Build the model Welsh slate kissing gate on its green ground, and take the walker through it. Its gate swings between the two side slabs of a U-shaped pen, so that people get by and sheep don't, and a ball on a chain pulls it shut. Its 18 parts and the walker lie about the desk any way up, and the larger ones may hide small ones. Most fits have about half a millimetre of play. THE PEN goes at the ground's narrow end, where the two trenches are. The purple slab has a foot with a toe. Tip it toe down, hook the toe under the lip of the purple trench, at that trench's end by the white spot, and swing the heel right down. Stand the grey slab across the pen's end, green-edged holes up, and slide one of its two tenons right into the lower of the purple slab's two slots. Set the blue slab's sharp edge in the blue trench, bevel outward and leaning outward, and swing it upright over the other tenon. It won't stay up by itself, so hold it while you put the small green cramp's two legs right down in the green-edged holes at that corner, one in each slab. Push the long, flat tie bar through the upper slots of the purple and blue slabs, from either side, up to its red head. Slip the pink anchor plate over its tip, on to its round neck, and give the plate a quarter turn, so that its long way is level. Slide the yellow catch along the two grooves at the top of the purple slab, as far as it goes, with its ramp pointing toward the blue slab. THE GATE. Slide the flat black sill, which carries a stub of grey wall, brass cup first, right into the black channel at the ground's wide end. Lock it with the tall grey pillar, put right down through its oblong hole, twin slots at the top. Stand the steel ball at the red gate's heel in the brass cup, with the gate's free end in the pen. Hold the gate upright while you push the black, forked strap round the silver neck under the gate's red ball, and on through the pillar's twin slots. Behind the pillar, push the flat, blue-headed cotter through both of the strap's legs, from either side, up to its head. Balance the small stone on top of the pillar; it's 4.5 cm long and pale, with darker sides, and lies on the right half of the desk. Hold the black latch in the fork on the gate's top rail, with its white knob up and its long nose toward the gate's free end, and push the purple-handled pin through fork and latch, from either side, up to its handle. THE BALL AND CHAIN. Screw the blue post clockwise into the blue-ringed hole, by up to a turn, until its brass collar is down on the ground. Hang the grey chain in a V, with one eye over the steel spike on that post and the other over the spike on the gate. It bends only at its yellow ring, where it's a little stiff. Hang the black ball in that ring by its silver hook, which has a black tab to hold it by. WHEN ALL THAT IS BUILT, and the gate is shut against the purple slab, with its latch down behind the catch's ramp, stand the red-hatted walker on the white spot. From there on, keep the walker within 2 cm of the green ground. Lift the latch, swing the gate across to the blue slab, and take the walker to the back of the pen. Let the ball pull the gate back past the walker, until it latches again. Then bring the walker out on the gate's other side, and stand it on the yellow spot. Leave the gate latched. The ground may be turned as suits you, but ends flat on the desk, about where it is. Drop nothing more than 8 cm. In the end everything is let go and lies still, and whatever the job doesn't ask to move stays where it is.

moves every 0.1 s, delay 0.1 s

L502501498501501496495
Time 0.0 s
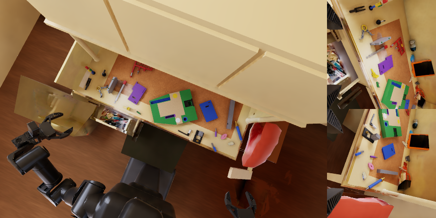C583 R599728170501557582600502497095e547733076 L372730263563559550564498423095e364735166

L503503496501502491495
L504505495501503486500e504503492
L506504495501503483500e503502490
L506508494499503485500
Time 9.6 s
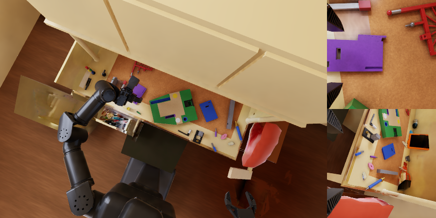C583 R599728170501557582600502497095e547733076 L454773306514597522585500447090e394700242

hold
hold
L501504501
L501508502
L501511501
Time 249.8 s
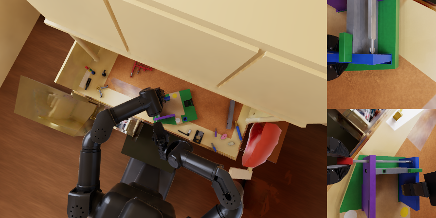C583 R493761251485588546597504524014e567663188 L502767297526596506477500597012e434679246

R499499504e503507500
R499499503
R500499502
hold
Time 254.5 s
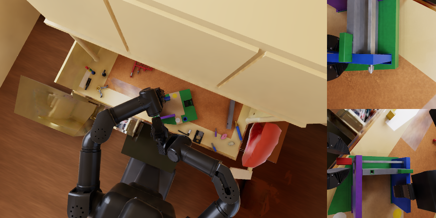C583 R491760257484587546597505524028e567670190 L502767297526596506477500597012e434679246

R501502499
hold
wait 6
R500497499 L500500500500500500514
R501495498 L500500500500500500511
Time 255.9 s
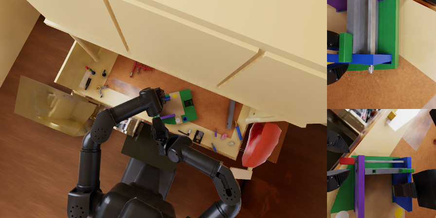C583 R492759255484588545597505524032e568669189 L502767297526596506477500597023e434679246

R501495499
R501494499
R501494499e504503498
R501495499e504504498
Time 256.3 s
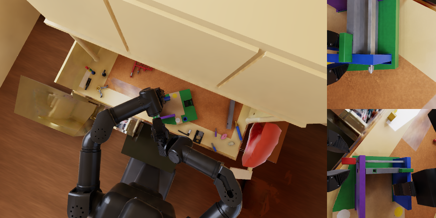C583 R492757255484588545597505524032e568669188 L502767297526596506477500597023e434679246

R500497498
R500497498
R500497499
R501496499
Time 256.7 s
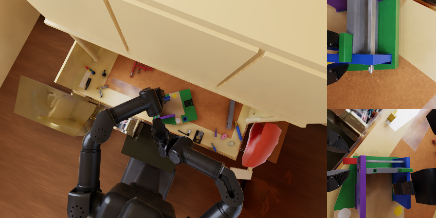C583 R492756254484588545597505524032e569669188 L502767297526596506477500597023e434679246

R501496499
R501495499
R500495499
R501495499
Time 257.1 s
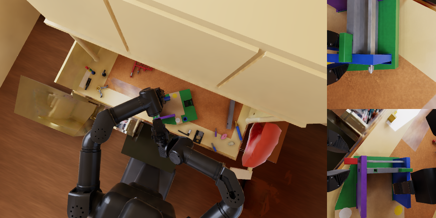C583 R493755254484588545597505524032e570669188 L502767297526596506477500597023e434679246

R501496499
R501496499
R500497499
R500498500
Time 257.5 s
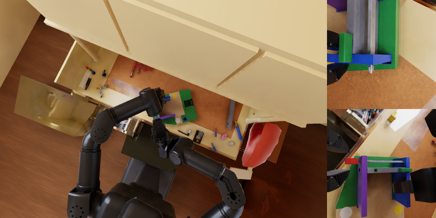C583 R493754253484588545597505524032e570668187 L502767297526596506477500597023e434679246

R500498500
R500498500
R500498500
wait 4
R504500500500497498511 L499495500
R508501499500493496511 L497490500
R511501500499491496509 L497485500
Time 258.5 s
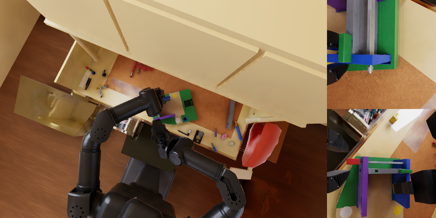C583 R493754253484588544596503528037e570667187 L502767297526597506477500597023e433679246

R511501500499491496500 L497483500
R512501502500492495500 L498483499
R509502500499493496500 L499486499
R510502500499494496500 L499486499
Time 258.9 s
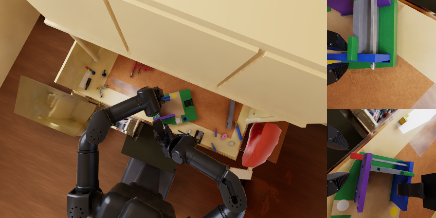C583 R497754252484590541592499540043e570665186 L500761297525597506477500597023e431675246

R511502500499493496500 L498485500
R512502499499492496500 L497483500
R512501499499492496500 L497483499
R509501500500495497500 L499487500
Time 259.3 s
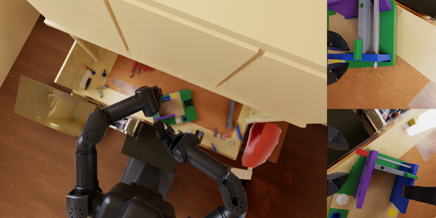C583 R501755251484591538586495550043e570662185 L498756297525597506477500597023e430673246

R511501501500496497500 L500491500
R514502498499494497500 L499492500
R516502499499493497500 L499491500
R516502499499493496500 L499491500
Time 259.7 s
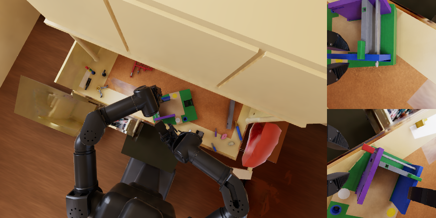C583 R505755251484592536581492558043e570661184 L498753297525597506477500597023e428671246

R513502499499495497500 L500493499
R513501499500495497500 L501495500
R515502499500494497500 L501497500
R515502497499494497500 L501498500
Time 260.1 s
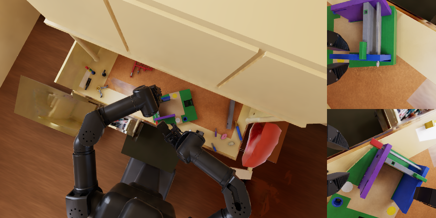C583 R510756250485593534575489565043e572660183 L497751296526597506477501597023e428670246

R515503496498494497500 L501498500
R515503497499494497500 L501498501
R511502498499496497500
R511502497499496497500
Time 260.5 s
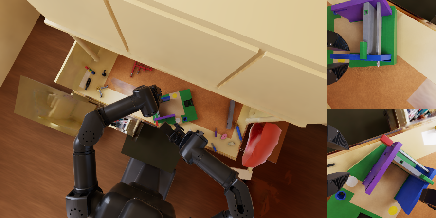C583 R516757249486594531569487571043e573659181 L497751296526596506477500597023e428670246

R513502498500495497500
R516502496499495497500
R516502496499494497500
R515502497499494497500
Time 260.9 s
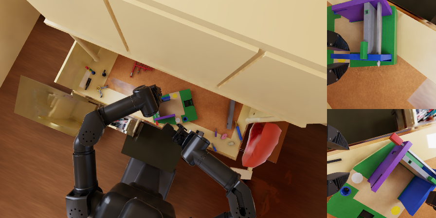C583 R521757248487595530563485576043e575658179 L498751296526596506477500597023e428669246

R515503496499495497500
R515503496499495497500
R516503496499495498500
R515502496499495498500
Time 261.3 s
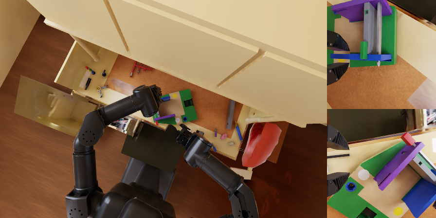C583 R527758247488595528556483581043e577657177 L498751296526596506477500597023e428669246

R515502496499495497500
R515502497499495497500
R515502497499495498500
R512502497499497498500
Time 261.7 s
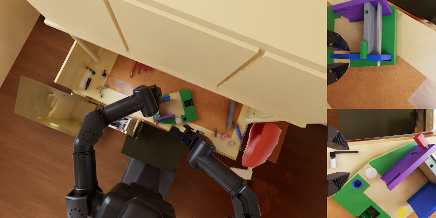C583 R533758246490596526549482585043e579656174 L498751297526596506477500597023e428669246

R512502497499497498500
R514502497499495497500e507503493
R516502497499495497500e507503492
R514503495499495498500
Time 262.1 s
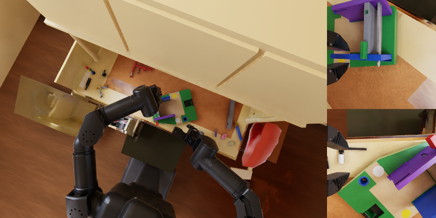C583 R539758246491597524543481588043e581656172 L498751297526596506477500597023e428669246

R515503495499495498500
R515502496499496498500
R514502497499496498500
R514502497500496498500
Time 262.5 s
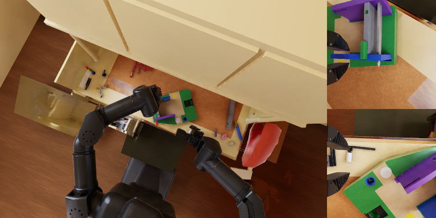C583 R544759244492597523536481591043e583656169 L498751297526596506477500597023e428669246

R515502497500496497500
R515503496499495497500
R515502496499495498500
R516502496499496498500
